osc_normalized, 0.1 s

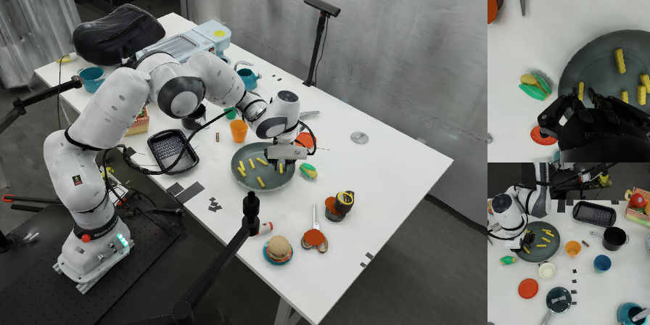R 608 -280 26, 0 0 -100, -55 83 0, 34. Camera -273 -717 1110, 56 39 -74, 57 -82 0

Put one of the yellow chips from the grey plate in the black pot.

[0.000, 0.000, 0.000, 0.000, 0.000, 0.000, 0.31]
